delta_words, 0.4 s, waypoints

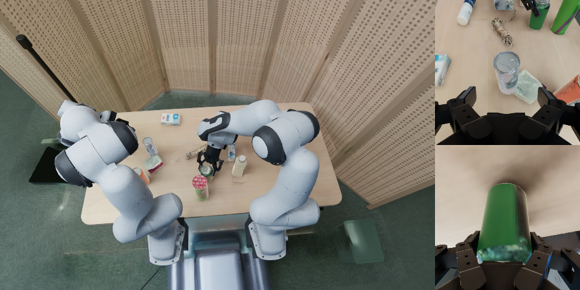R -57 1135 459, -29 73 -62, 90 0 -43, 63. L -438 1020 595, 67 74 -3, -3 -1 -100, 85. Camera 1218, 0 88 48, 100 0 0

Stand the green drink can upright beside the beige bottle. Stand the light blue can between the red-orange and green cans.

R up 2 tipaway 0 close 40 L right 0 tipaway 0 close 1
